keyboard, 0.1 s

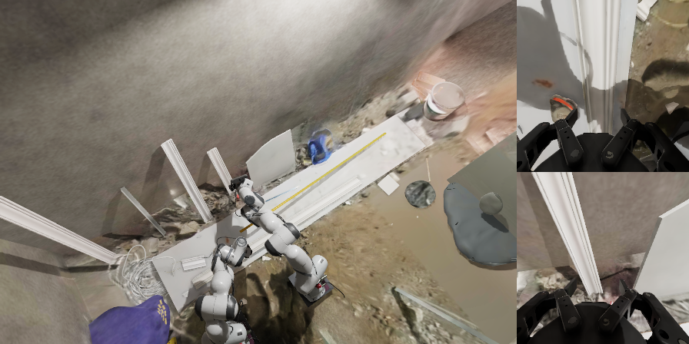R -227 2152 838, -31 69 65, 93 7 37, 88. L -252 2279 300, -24 96 -17, 53 -2 -85, 88. Camera 2371, -3 92 39, 100 3 0

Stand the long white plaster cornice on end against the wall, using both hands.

R> d12 f1 s7 k2 e2
